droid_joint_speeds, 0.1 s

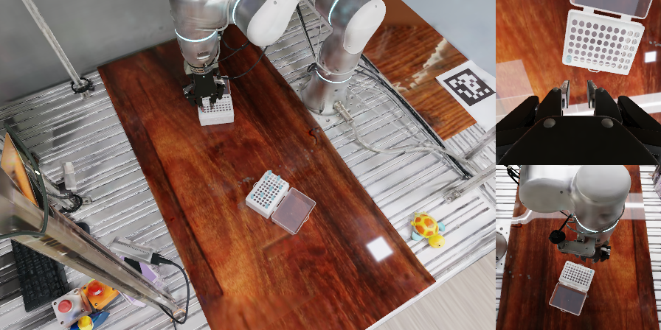R joints 4 -3 -1 137 0 51 103, 420 -84 121, 0 -1 -100, -99 17 0, 23. Camera 633 541 1001, -23 -39 -89, -88 48 2

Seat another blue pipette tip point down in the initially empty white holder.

[0.21, 0.14, 0.29, 0.18, -0.01, 0.04, -0.54, 0.77]
